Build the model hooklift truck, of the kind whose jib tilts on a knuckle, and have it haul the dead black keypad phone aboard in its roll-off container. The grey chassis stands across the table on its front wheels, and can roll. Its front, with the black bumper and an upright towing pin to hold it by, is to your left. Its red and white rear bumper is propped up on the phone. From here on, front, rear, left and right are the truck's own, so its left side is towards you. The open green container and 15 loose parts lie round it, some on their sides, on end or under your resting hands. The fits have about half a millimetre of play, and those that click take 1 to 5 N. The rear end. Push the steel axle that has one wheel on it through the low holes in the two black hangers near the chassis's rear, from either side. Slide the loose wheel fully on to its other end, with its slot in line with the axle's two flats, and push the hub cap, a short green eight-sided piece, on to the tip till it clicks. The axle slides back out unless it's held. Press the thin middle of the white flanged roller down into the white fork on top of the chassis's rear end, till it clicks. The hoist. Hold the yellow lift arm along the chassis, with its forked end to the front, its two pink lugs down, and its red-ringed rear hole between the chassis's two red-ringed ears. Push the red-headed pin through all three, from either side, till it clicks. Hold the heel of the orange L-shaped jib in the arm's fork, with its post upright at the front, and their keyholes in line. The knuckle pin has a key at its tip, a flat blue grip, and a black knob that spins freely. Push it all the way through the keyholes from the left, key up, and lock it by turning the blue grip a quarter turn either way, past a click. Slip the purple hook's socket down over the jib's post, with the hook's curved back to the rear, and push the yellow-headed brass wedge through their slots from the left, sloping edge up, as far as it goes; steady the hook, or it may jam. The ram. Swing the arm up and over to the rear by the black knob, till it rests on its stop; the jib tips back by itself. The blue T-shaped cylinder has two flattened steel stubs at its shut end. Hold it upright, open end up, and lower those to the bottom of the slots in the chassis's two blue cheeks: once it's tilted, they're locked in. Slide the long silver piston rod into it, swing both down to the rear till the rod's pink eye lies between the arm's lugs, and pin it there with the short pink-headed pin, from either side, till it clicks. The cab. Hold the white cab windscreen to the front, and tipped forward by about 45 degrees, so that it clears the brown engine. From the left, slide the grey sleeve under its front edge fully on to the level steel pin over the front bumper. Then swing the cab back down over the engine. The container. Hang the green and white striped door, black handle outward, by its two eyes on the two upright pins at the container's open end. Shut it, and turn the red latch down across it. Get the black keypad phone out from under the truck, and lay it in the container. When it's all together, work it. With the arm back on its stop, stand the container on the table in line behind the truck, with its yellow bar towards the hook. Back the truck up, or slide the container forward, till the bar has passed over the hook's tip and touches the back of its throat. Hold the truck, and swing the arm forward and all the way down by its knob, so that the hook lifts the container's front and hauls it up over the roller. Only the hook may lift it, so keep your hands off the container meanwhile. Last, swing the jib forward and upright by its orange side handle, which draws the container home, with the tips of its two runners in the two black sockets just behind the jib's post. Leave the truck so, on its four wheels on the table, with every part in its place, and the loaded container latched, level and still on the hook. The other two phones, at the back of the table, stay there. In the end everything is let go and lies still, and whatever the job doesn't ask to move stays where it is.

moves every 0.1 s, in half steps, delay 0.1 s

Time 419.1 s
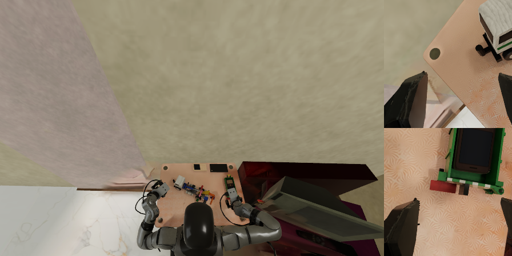C550 R575768325506585553595479523078e593699274 L462746337531561573561546436042e443740267

R538496560494508490500 L515550523469516500500
R539496564489512495500 L517556527465520501500
R534498557482516504500 L518562532461522500500
R528502541479520509500 L516568531457522499500
R513504520475520516500 L515566529459522499500
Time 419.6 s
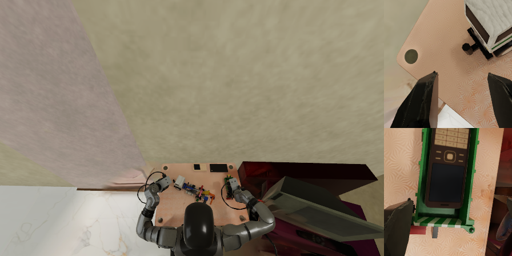C550 R580768336509590543597482517079e591703282 L466756345541577550550527418040e442736279

R501506511476518520500 L512560524465520499500
R499502504483514516500 L507542512475512500500
R492502498486510515500 L508532508480510499500
R486502496488508515500e493520511 L510524511482510497500
R482502497487506517500e493522511 L508522515484510498500
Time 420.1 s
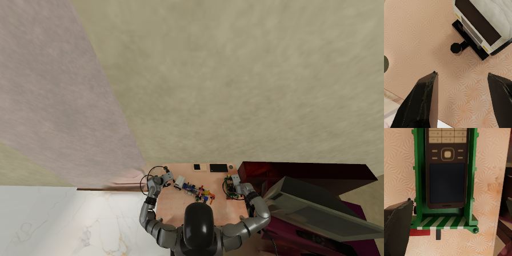C550 R579771335500596528600497509079e589705287 L468765348545584531541511410040e445732288

R487496503492506512500 L503518511488508499500
R498490508 L504514509492506500500e504482522
R498492508 L504510509492506500500e503480519
R495492509 L508508510492506498500
R495492509 L508510510490506497500
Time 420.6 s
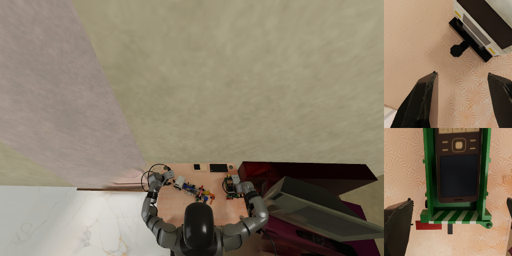C550 R578771334498597526600500507079e588708288 L468768350545586523537505407040e447730293

R495492509e498518499 L510508511491506495500
R496494507e498518499 L506502508495504497500
R500494506 L501498504
R507494504 L501494504
L503492505
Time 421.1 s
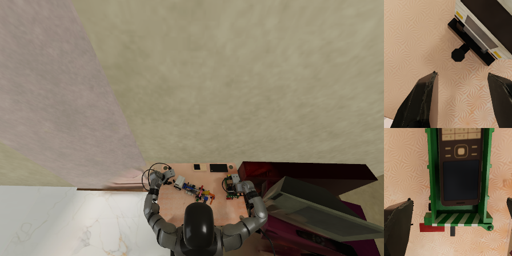C550 R577770336497596527600501507079e588709288 L469770351547587518535500406040e449729296

L503492505
L503492505
L503492505
L503494505
L501496502
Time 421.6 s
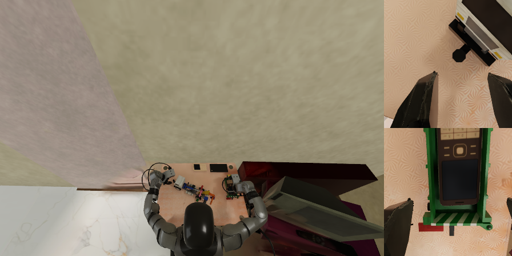C550 R578770335497596527600501507079e588710288 L469770351547586519535501406040e449729296

hold
hold
hold
R501518504 L508512502500500500487
R501532511 L512522503500500500487
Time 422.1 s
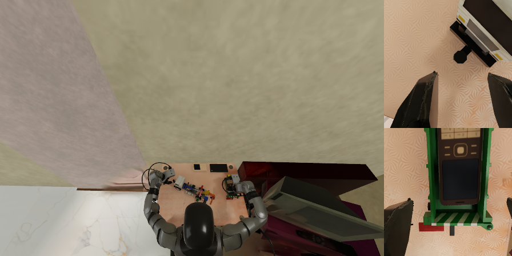C550 R577770335497596526600501508079e587710288 L469770351547586518535501406034e449729297

R505536514 L511526505500500500493
R512532509 L507524504
R509522506 L505518503
R507520506 L505516503
R505518503 L503516503
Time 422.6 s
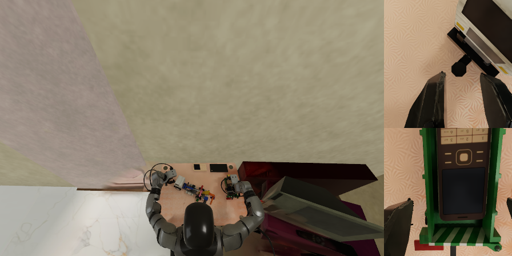C550 R577777338497596527600501507079e585714290 L472774352548586518535500406027e451730297

R505518503 L503514505
R505516503 L505514505
R505518505e493518504 L505514503
R505514503e493516502 L503510503
R505506503 L501506502
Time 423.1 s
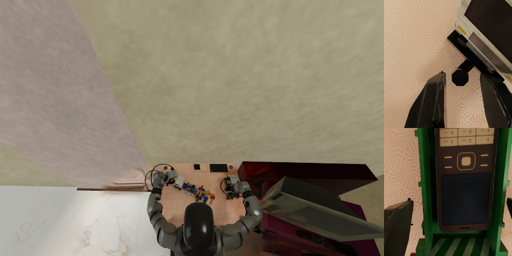C550 R577781338497596526600502507079e584716291 L473777352548586518535500406027e453731298

R505498503 L498504501
L499502502
hold
hold
hold
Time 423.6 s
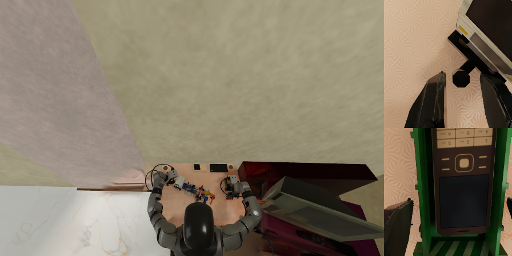C550 R578781339497596527600501507079e584717291 L473777353548586518535501406027e453731298

hold
hold
R502500501500498500460 L500500500500500500473
R500500500500498500460 L500500500500500500473
R502500501500500500460 L501500498500500500487
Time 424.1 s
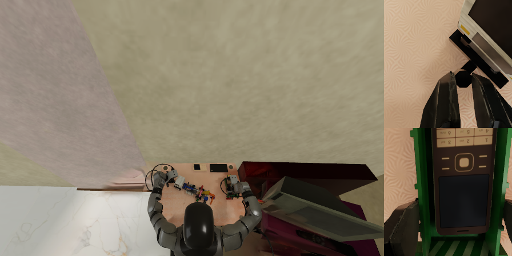C550 R578781338497596526600501507064e584717291 L473777353547586519535501406013e453731298

R500498500500500500460 L501500498500500500488
R500498500500500500460 L501500498500500500488
R500498500500500500460
hold
hold
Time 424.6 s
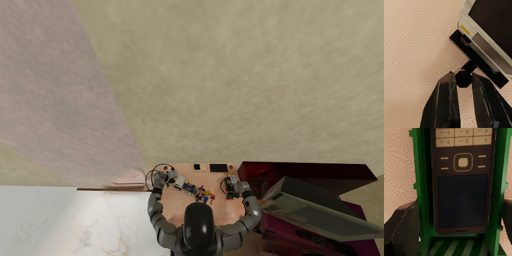C550 R578781338497596526600501507064e585716290 L473777353547586519535501406013e453731298

R499474496502496501490
R499450489504492501490
R490456477511480507490
R478478465517470513490
R475492462519462513490
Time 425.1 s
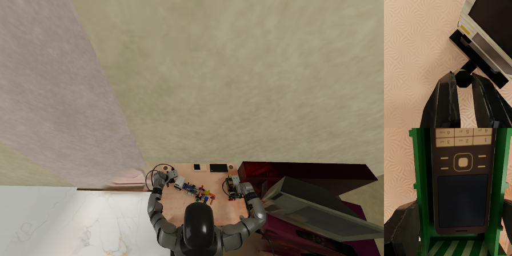C550 R579776332493596528599502516064e588712285 L473777353547586519535501406013e453731298

R474488472522456510490
R477486477521454508490
R481488472519454507490
R483492473514452504490
R485494471512452501490
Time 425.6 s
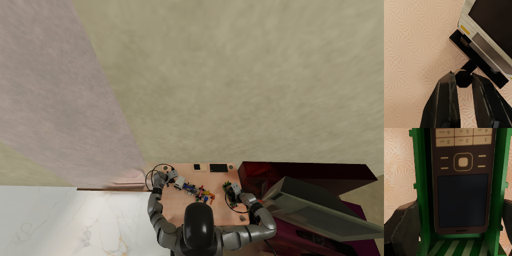C550 R577775324478592534589504546064e593706274 L473777353547586519535501406013e453731298

R486496469507452498490
R491496464503452497490
R489498466500452494490
R493500463498454491490
R493502463494456490490
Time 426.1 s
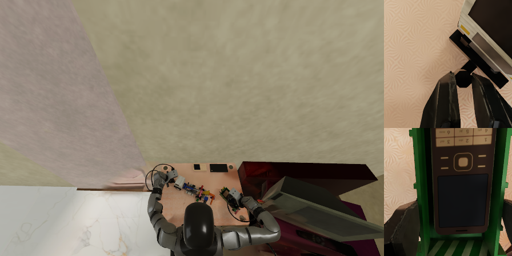C550 R574774316470592525565500576064e594701270 L473777353547586519535502406013e453731298

R496502462491458487490
R495504464489460487490
R495502465488460484490
R490508475491474487490
R488510484496488493490
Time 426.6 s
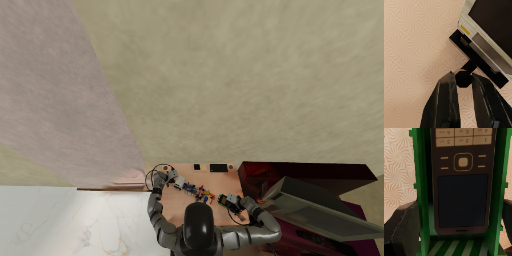C550 R572774310474596511543501590064e594701270 L473777353547586519535502406013e453731298

R484514491
R485512496
R485510496
R486510496498498499490
R485510496
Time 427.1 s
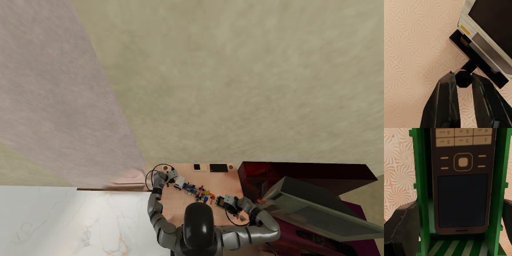C550 R569776310474596511542501591064e594702271 L473777353547586519535502406013e453731298

R488508497
R495504497
R499502498
R497502497
R497502497
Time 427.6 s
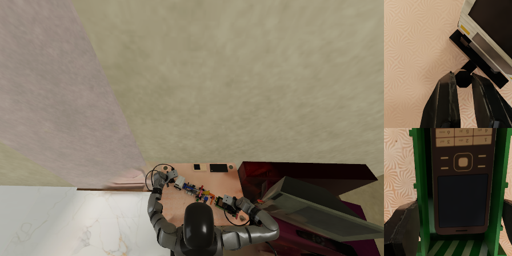C550 R568776309474596510542501591064e594703272 L473777353547586519535502406013e453731298

R497502497
hold
hold
hold
hold
hold
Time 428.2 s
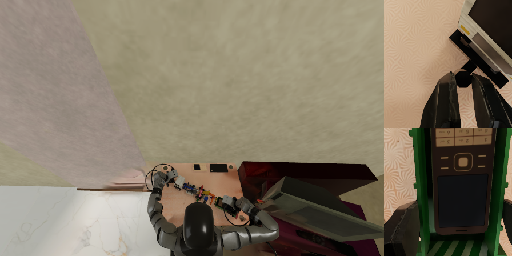C550 R568777309474596510541502591064e594704272 L473777353547586519535502406013e453731298

hold
R499508502
R499514502
R499516502
R502516501
R502518501
R504518501499500498490
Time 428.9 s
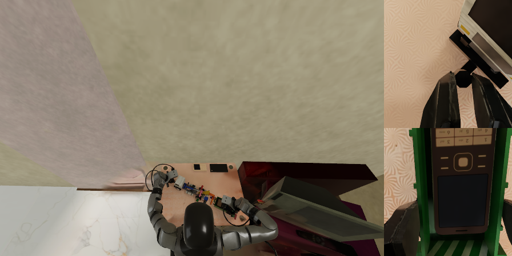C550 R567780310474596510541502591064e594706273 L473777353547586519535502406013e453731298

R504512499
R504506499
R504504499
R504504499
R504502499
R504502499
R502502499
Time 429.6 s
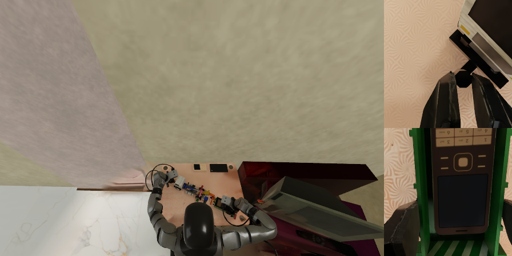C550 R567781310474596510540502591064e593707273 L473777353547586519535502406013e453731298

R502502499
hold
hold
hold
hold
R498502499
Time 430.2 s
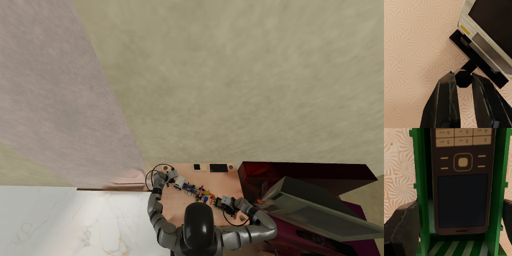C550 R567781310474596510540502591064e593708273 L473777353547586519535502406013e453731298

R495500503
R491500504
R486500505
R487500503
R485500502
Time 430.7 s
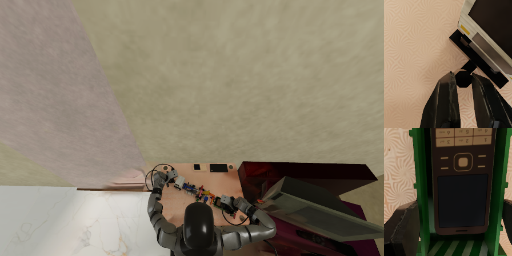C550 R565781311475596510541501591064e593709275 L473777353547586519535502406013e453731298

R484500504
R484500504
R484500504
R484500504
R484500504
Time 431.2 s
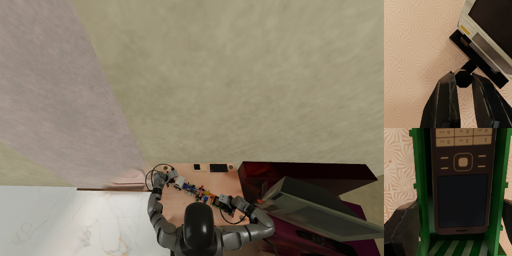C550 R563781312475596510540501591064e592710276 L473777353547586519535502406013e453731298

R489500501
R494500498
R494500498
R494500498
R494500498
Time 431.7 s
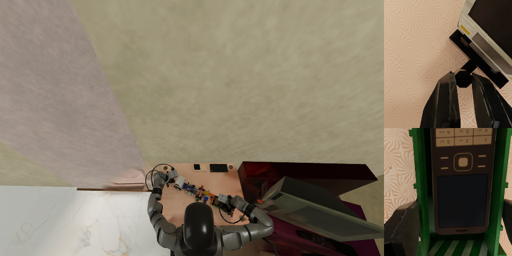C550 R562781313475596510541501591064e592711277 L473777353547586519535502406013e453731298

R494500498
R496500499
R497500497
R494500498
R494500498
R494498500500500500490
R494498500
R494500500
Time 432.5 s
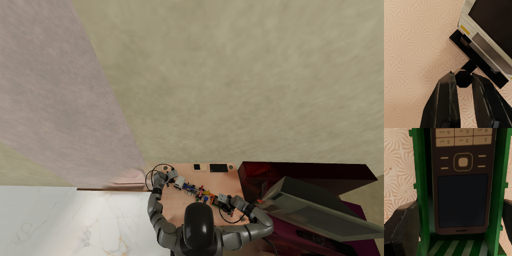C550 R562781313476597510541501591064e592711277 L473777353547586519535502406013e453731298

R496500499500500500516
R496500499500500500516
R496498499499498502514
R494496498
R494496498
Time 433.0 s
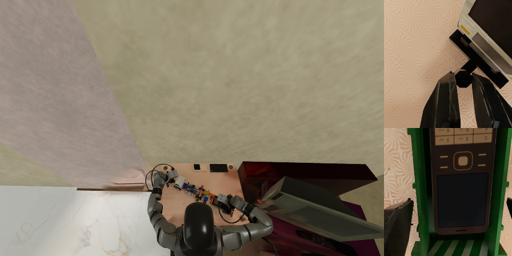C550 R561781313476596510540501592079e592711277 L473777353547586519535502406013e453731298

R500498500
hold
hold
hold
R504480499
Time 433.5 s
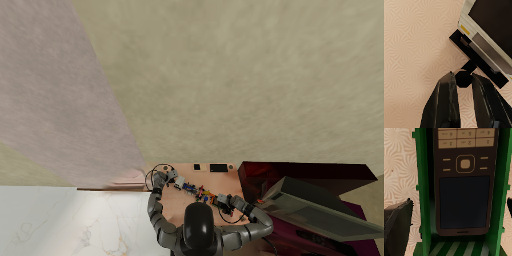C550 R561781313475596510540501592079e592710277 L473777353547586519535502406013e453731298

R509460496
R495438495498492506461
R479428492497482512461
R467434493496470514474
R458446493498464516493
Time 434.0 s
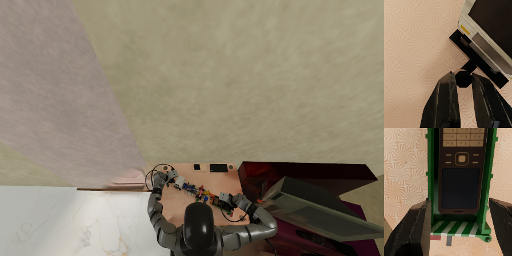C550 R559767312469595505529504596041e593703276 L473777353547586519535502406013e453731298

R458456495498458514500
R463458498499458510500
R465460499500456506500
R466464497499456504500
R466470497500454500500
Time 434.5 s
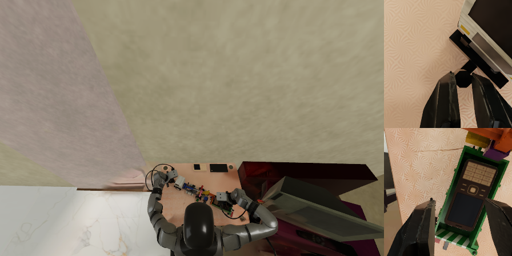C550 R551758311463593493496507600041e592701279 L473777353547586519535502406013e453731298

R466474495501456498500
R468478496502456494500
R470480496502458492500
R472484497503458488500
R474486497506460487500
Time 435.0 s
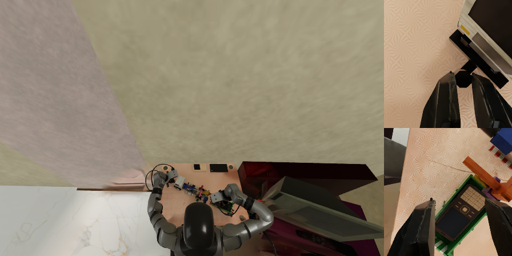C550 R543753310470594483466506594041e589702285 L473777353547586519535502406013e453731298

R474488497506460485500
R475490500507462483500
R475492500508462479500
R475494500510464478500e460474547
R475496500510466478500e456468546
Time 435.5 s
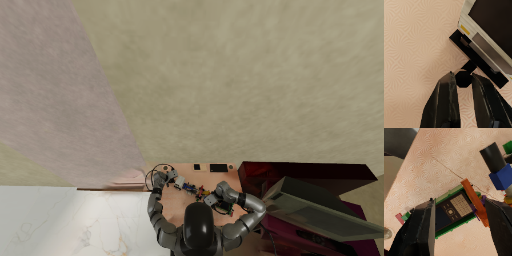C550 R536749310487598483439506579041e582701295 L473777353547586519535502406013e453731298

R478502496509468475500
R477506494507468475500
R477502502513470475500
R478502504516472473500e432462536
R478504504517472474500e425456532
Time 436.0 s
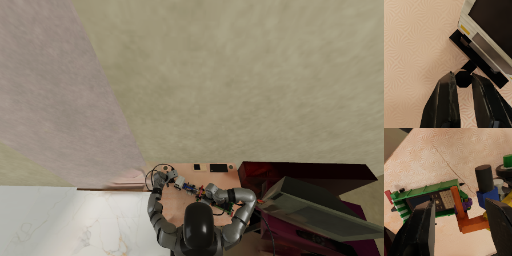C550 R530749309509599492422512561041e570695305 L473777353547586519535502406013e453731298

R481508501516474471500
R480514497514476471500
R481510503518480472500
R481508507519484476500e418470505
R487506511517490484500e435468497
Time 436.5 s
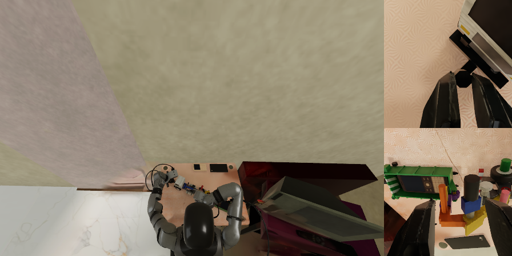C550 R524750309529595509413522544041e553689310 L473777353547586519535502406013e453731298

R495508505510494484500
R495514503508494486500
R491512504510492486500
R488510505512494487500
R492506508511496490500e455488490
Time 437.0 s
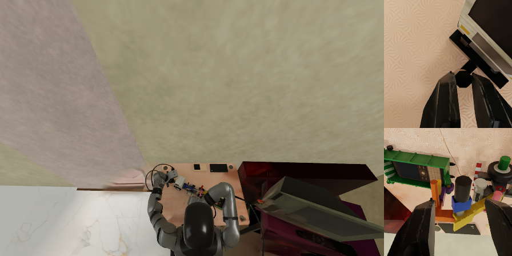C550 R522752309539590519413529539041e541686309 L473777353547586519535502406013e453731298

R495502509507500496500e472488490
R503502505
R502504501
hold
hold
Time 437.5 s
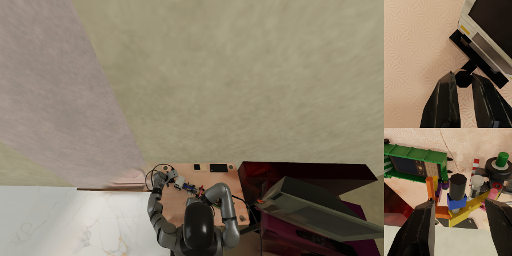C550 R522753309540589520413530540041e537685308 L473777353547586519535502406013e453731298

hold
hold
hold
hold
R505514503502498499488
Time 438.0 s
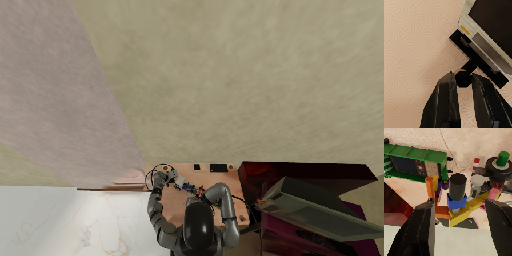C550 R522753310540589521413530540038e537686308 L473777353547586519535502406013e453731298

R508524508504498499488
R512528509504500499493
R510524511
R506516510
R504512509
